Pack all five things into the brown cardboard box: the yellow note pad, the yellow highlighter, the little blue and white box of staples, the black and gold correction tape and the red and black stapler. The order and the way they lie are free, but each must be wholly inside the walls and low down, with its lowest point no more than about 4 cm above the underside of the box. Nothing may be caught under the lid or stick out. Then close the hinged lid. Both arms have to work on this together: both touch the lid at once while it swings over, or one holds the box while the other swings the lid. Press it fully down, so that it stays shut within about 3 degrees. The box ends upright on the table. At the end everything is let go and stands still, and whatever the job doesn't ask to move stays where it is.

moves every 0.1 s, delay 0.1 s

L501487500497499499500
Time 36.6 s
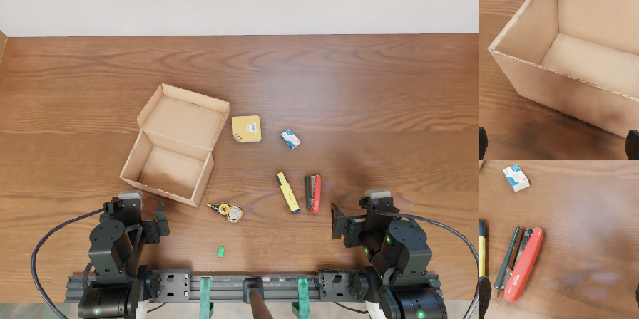C571 R567668280489560579599502512092 L443671280493560580600502507090

L502475501494498499500
L517462504490496497493
L531455507487493497493
L545468510486487496492
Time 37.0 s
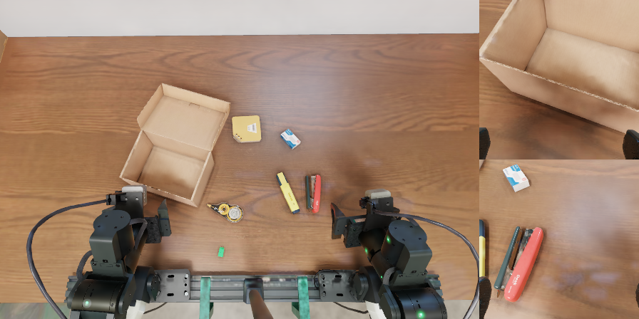C571 R567668280489560579599502512092 L449666279499570571600501501086

L549479515489480496495
L555488517491477495493
L559489518491477494495
L565491518491479492493
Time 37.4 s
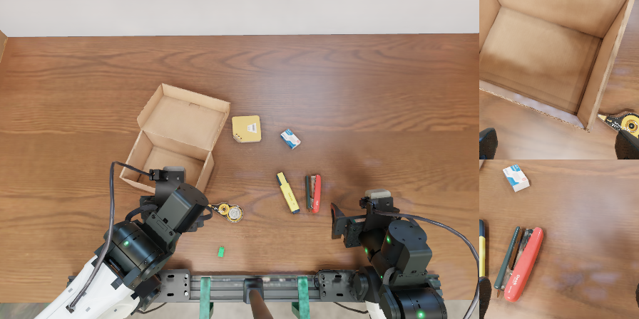C571 R567668280489560579599502512092 L469662281494585553600504505077

L569496516490482492495
L572501513489485491493
L575507511486487491495
L576512509484489491493
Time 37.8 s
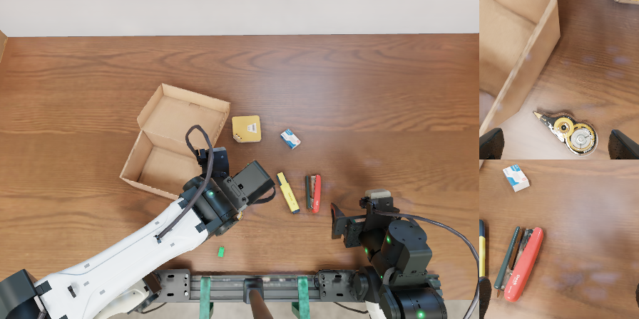C571 R567668280489560579599502512092 L492663287490591539598503519068

L576516507483490491495
L576518505483491491493
L577519504482491492495
L568522502482492492494
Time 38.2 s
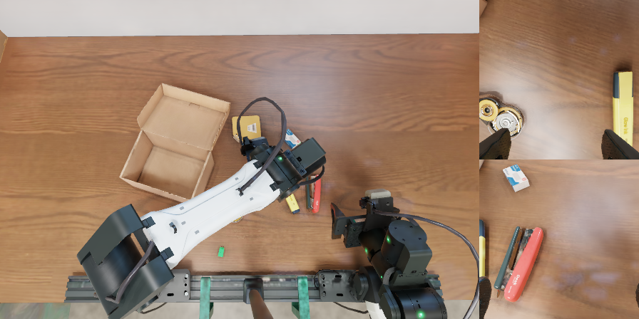C571 R567668280489560579599502512092 L515668291492597521596502528059

L560526501483492492500
L537527496485494494500
L520525493488495495500
L509516494492497497500
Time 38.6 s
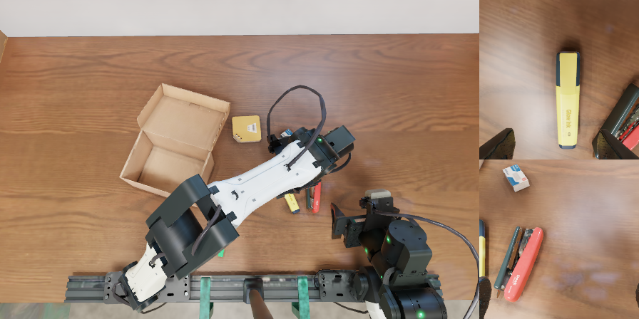C571 R567668280489560579599502512092 L531677292496600504594502534055

L507508496496498498500
L504506498
L504505500
L503505500
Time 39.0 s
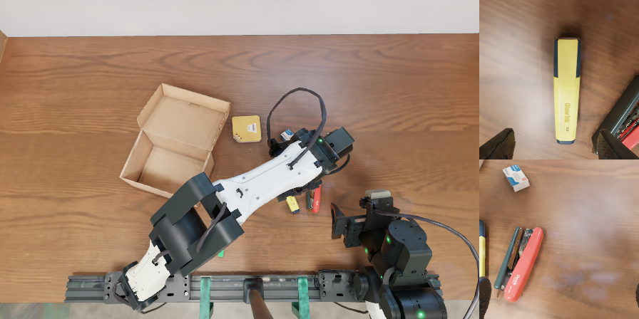C571 R567668280489560579599502512092 L532679290498600500594502535055

L503505500
L503504501
L503502501
L503500501
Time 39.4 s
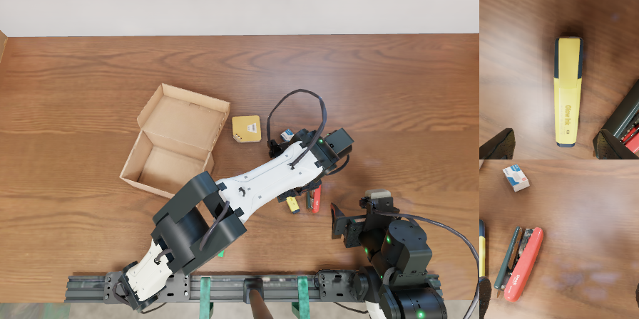C571 R567668280489560579599502512092 L532680290497600498593503536055

L503498501
L502498501
hold
hold
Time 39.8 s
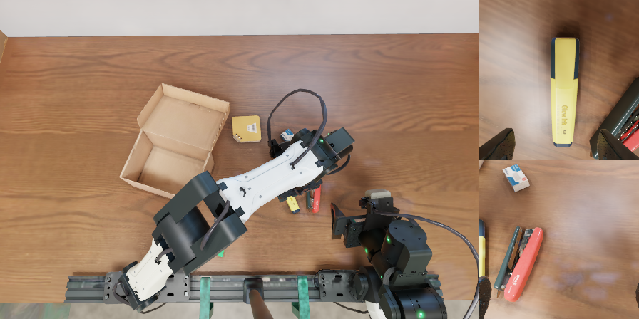C571 R567668280489560579599502512092 L533680290498600499593503536055

hold
L503509496500503500492
L507517492500506500492
L503526491499505501500
L497532488498505503500
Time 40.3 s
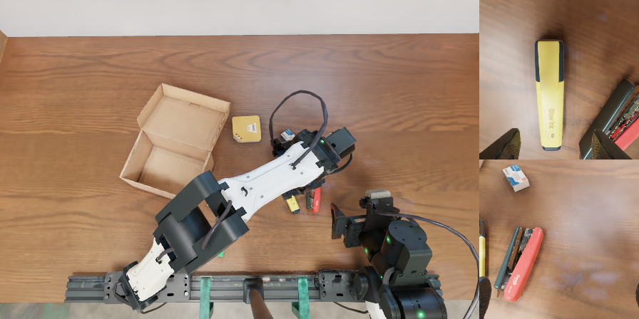C571 R567668280489560579599502512092 L536682291501600501594499535047

L492533489497503504500
L490530491497503504500
L491527491498503504500
L491525491498503504500
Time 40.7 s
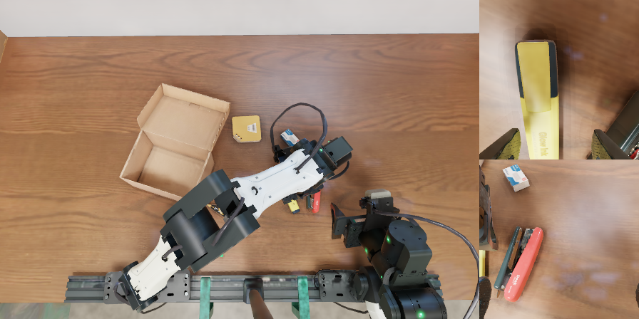C571 R567668280489560579599502512092 L537690290501600501594498534047

L491518491498502504500
L491512491498502504500
L492508492498502503460
L492508492498502503460
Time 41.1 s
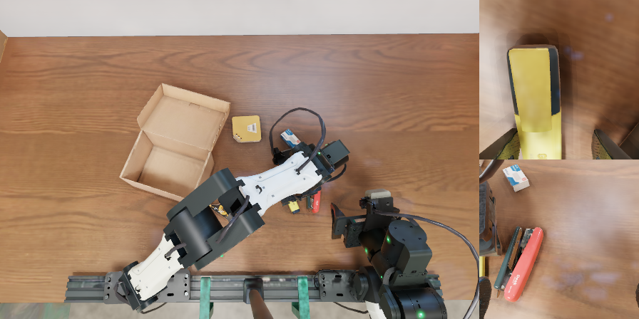C571 R567668280489560579599502512092 L536693290501600500594499534036

L493507492498502503476
L492507492498502503478
L492507492498502503478
L492507492498502503478
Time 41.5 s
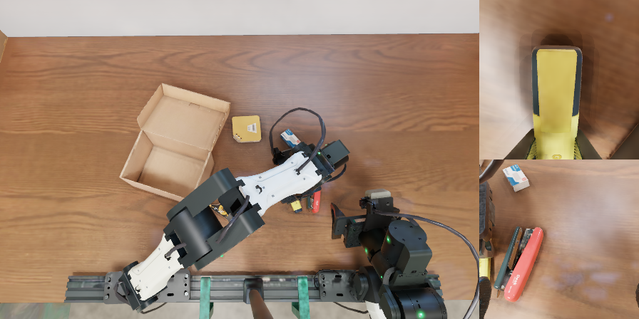C571 R567668280489560579599502512092 L536693290501600500594499534023

L495484495500502501490
L497462498501502499490
L478451500499495501490
L466441507500488499490
R494499511498497499500 L455434510500482499490
R488499523496494498500 L443437511499477501490
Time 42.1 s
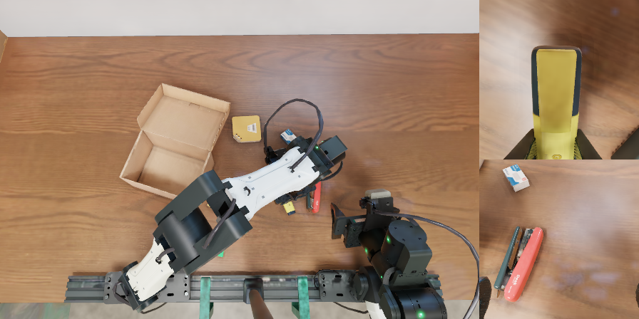C571 R566668281489559580599502512092 L528683288495600496592506538023

R477505539490488496490 L441441509498476501490
R471507549488485494490 L443441509499476500490
R464504559487481492488 L438450505497476502490
R460497566490479492492 L432458501496476504490
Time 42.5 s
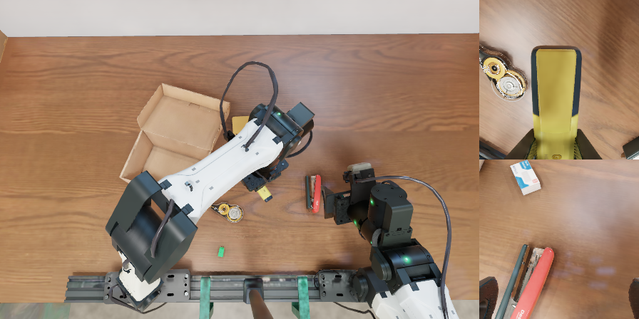C571 R560672294483570570597501523081 L508665291491599490579513559023

R456494571491477493489 L429469502497476504490
R455493572492475495492 L426477501497476504490
R456495568493475496489 L423484500497477505490
R458501561493475496492 L422489500496478505490
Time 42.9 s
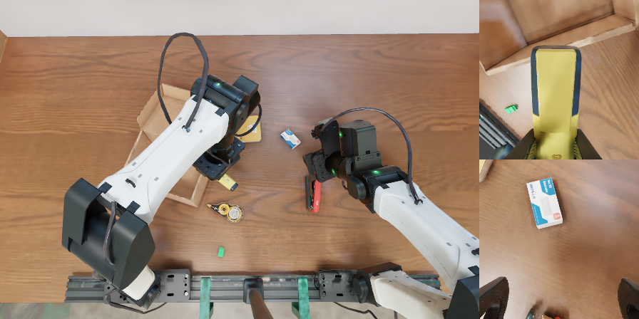C571 R549675316478583551591499542068 L485657293491598481559521578023

R469510537495478497493 L428498499495480506490
R479515519497481498500 L434506498494482507490
R486509505499487500500 L456513495495487507490
R489501505501491501500 L473518494496491506490
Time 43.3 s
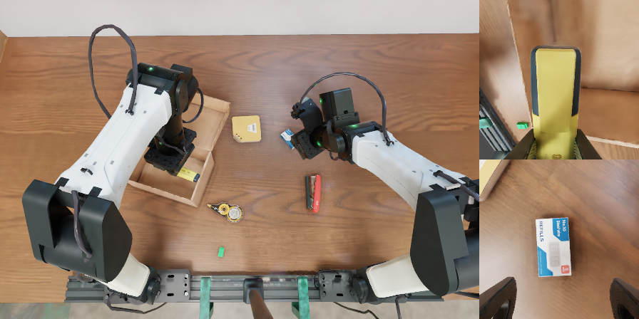C571 R542681326474589538582500557060 L464658295493596472536528589023

R490493507503494502500 L487514495498495504490
R491493507503496502500 L492508495498497504490
R491493507503496502500 L492502495498498503490
R491493507502497502500 L492502496499498503490
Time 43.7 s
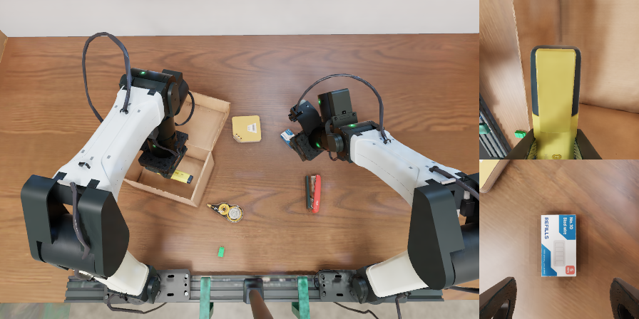C571 R542682326472589536580500561060 L461661295492595470532530590023

R492494507502497502500 L492502496499499503490
R494497504 L492501496499499503490
R497500500 L493500497
L495500498
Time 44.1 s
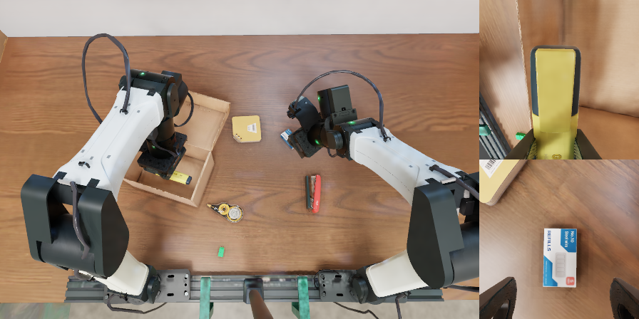C571 R540680328470588537578500562060 L460662294491595470530532590023

L497499498
hold
hold
hold
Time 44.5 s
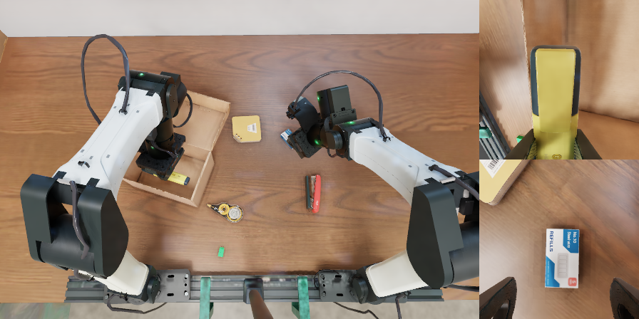C571 R540680328470588537578500563060 L459662294490595469530532590023

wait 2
R498513498499501499500 L500510500
R497526495497502499500 L500522500
R498534493496502498500 L500538500
R501537491494503498500 L500549499
R503535492495503498500 L500554498
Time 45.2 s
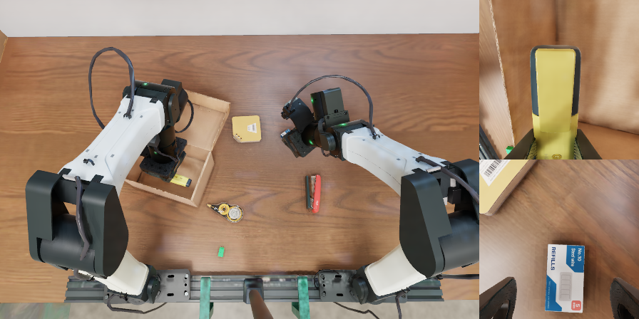C571 R537685330468587538577499564060 L459670295491596472530529591023

R504532493495504498500 L499556496495500501490
R505530490495504498500 L500545495496500501490
R506528488495504498500 L500535495496500500490
R507521487495504498460 L500520497497500500514
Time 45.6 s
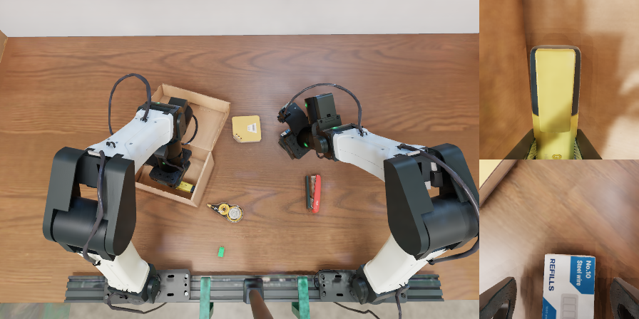C571 R536692331468587538577500564060 L459687294490595471530530591023

R508516487495504497460 L501512498498500500513
R509516486495504497463 L501507499499500500511
R510516486495504496472 L501506499
R510516486495504497472 L502489505501500499500
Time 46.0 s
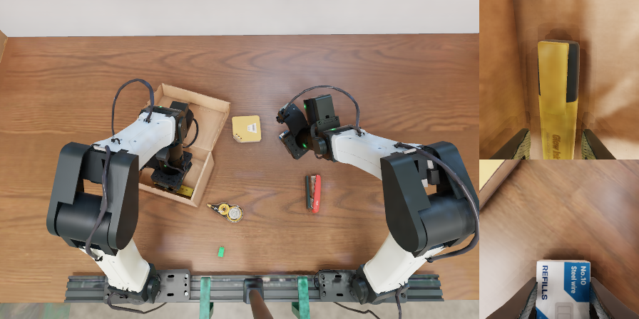C571 R535693331467586539576501565030 L458689294490595470530531590034

R510516486495504497472 L503473510504500499500
R507492491497504497490 L504451512506502499500
R503469497500504498490 L504435515509503499500
R488451495502500498490 L505424514515511500500
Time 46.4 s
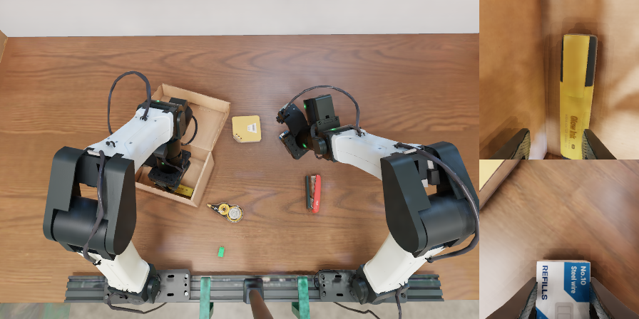C571 R535693330468587537576501564030 L458681293489594468529534589035

R472437499507496499490 L505422511519520501500
R458430498509493499490 L488430499520527504507
R455433493509493498490 L472439489520531506507
R455436491508494498490 L451461478519531508506
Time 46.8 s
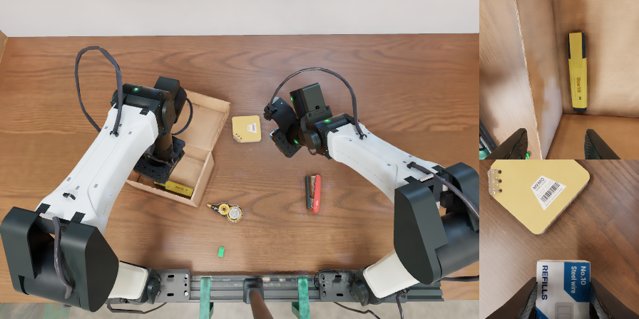C571 R524677326466588534570499572030 L457658293485598487543518589039

R456436491508494498490 L438481469516531509500
R455440492507494498490 L432494468514531510500
R454445493507494497490 L433497468512533511500
R448456491506494497490 L445509472511536511505
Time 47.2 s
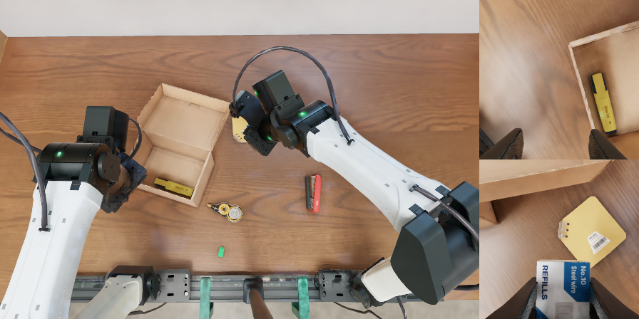C571 R506659321463587533558494581030 L436651283478597514560502580043

R443469489506493496490 L458521478509538511505
R440492486504494495490 L482530488504536507500
R439505486504494495490 L499532497500532503500
R440513487504495495490 L508520503500524500500
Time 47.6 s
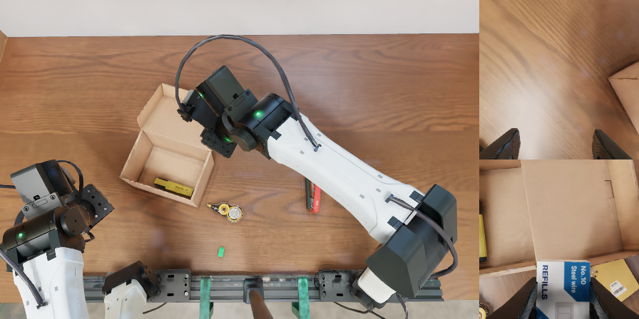C571 R485648317460586532546489588030 L420656274471591530574501568048

R441516487504495495490 L508508505501516499500
R448518489505495496490 L506499506502510500500
R454520491505495496490 L504497506503507500500
R475522497504497496490 L504497505503505499500
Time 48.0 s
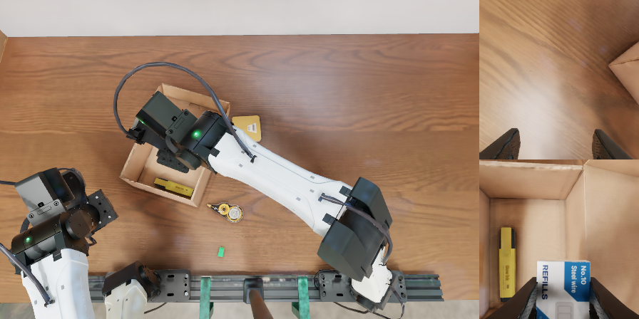C571 R460655309458586529532484593030 L421662274476592532584503554048

R491523502504499497490 L504498505503505499500
R502515506504501498490 L503499504502503499500
R508511505503502496490 L502499503
R511511503501502495490
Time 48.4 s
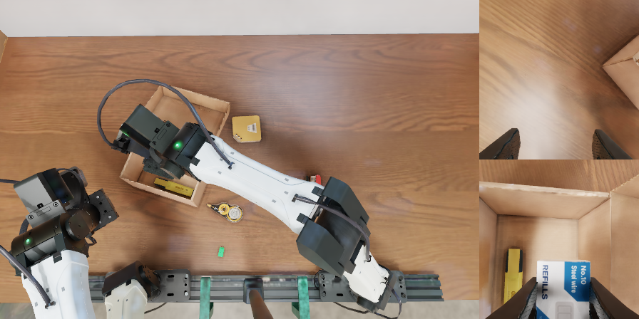C571 R453659308456585530529482594030 L422661275478591535586501551048

R510509503501502495490
R510509503501502496490
R510509503501502496490
R509509502500502496490
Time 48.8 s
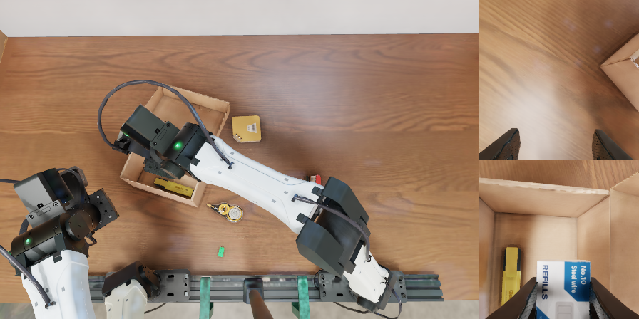C571 R453660308457585531529481594030 L422661275479591535586501551048

R506503502
R504501502
R503501502
R503501501
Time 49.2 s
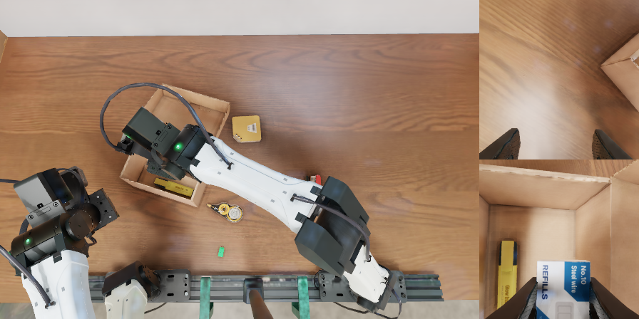C571 R455661308460586532529479593030 L422661275479591535586501551048

R502501501
hold
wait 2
R499507501
R497515502
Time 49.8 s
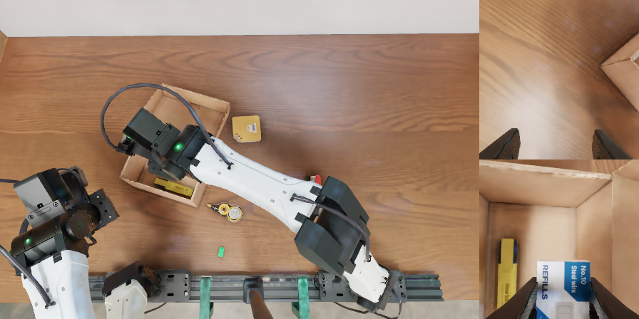C571 R455662308460586532529479593030 L422661275479591535586501551048

R497527501
R498537501
R501547499
R501550499
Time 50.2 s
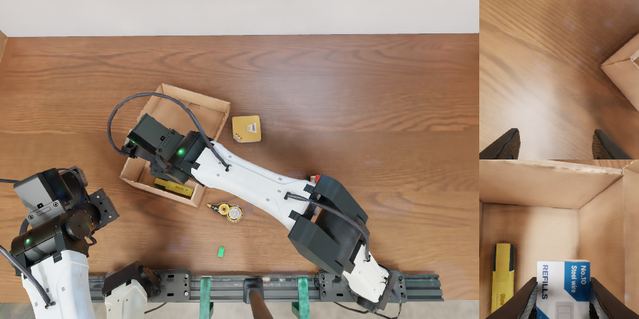C571 R454669309459585533530479593030 L422661275479591535586501551048

R501548499
R501546499
R501540499
R501535499
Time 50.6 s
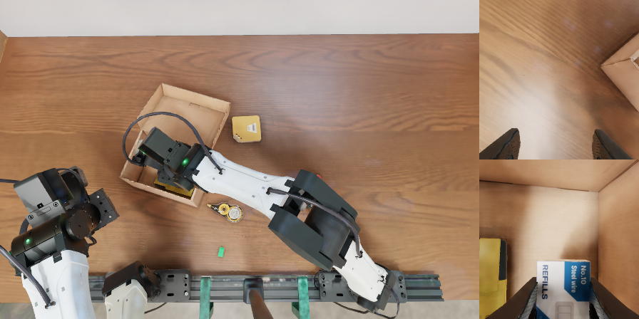C571 R455683308459586532530479593030 L422661275479591535586501551048

R500522500500500499514
R500512500500500500513
R499505501500500500511
R499505500
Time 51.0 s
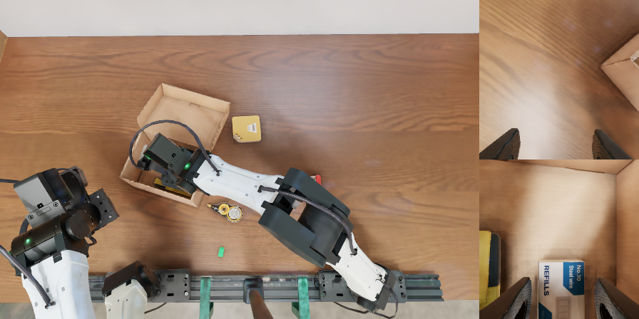C571 R455689308460586532529479593041 L422661275479591535586501551048

R495481503501500502500
R491457505503500505500
R490432506503501506500
R487406508504501508500
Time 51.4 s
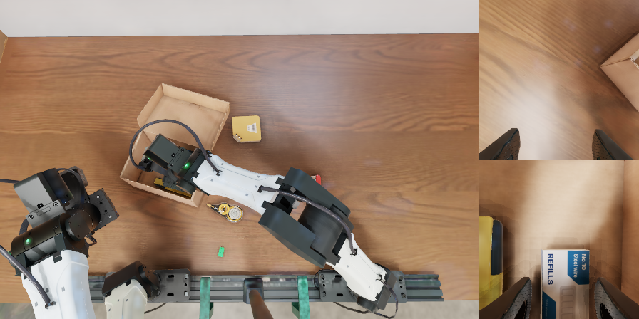C571 R457689307464588529529481594041 L422661275479591535586501551048

R488387508505503510500
R489379508505504512500
R516404506502506510500 L512499501500502500500
R540430503500507508500 L523499502500503500500
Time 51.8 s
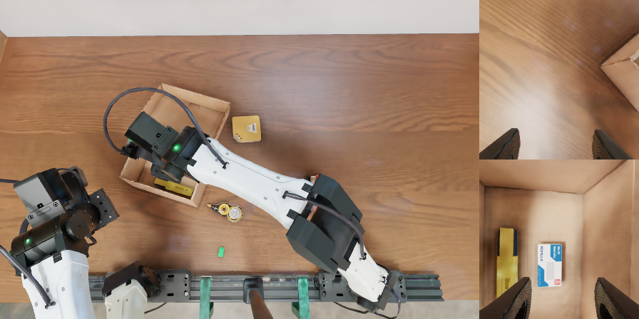C571 R457664307464588530529481594041 L422661275479591535586500551048

R564460502498507506500 L542494506500505500500
R575481501496507504500 L554490507501504501500
R575492498496504504500 L562492508500502501505
R573494496497502505500 L563496506500498501505
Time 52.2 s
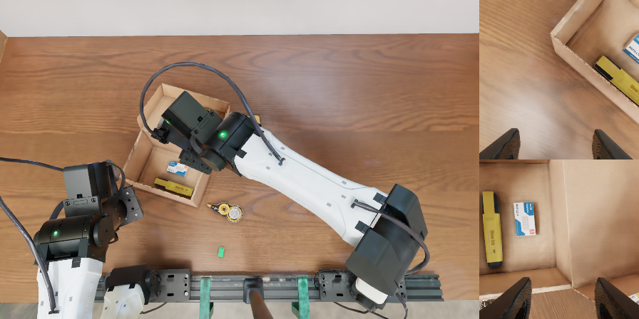C571 R479654309466588532540483590041 L440660279486592537594500535049

R571493495498501505505 L564500505499496501500
R570491495498500506505 L564503505499495501500
R569492495498499506500 L564503507501496501500
R569494495499498505500 L565505507502497501500
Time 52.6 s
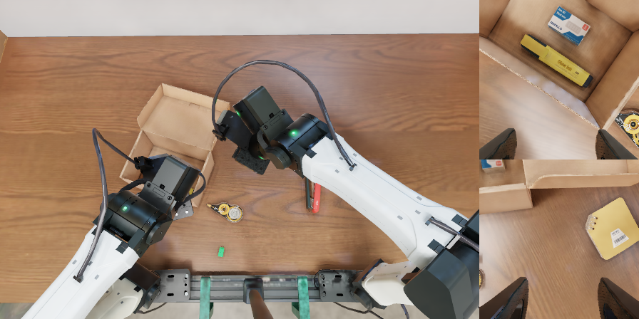C571 R507655309468590530547487587045 L465660280489593534597502525052

R568496494499498505500 L567505509503499500505
R568497493499497504500 L568507509502501500505
R567498494499497504500 L568509509502503501500
R567497495499496504500 L568509508502505501500
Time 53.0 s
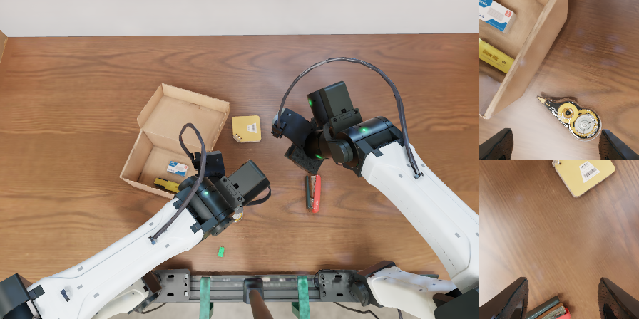C571 R535657309469591529553491584045 L491663283491594534598502520057

R566497499500495504500 L568510508501506501500
R566496503502494504500 L569509508501507501500
R566496503502494504505 L570510508501508501505
R567497504502494504505 L570511507500509501505
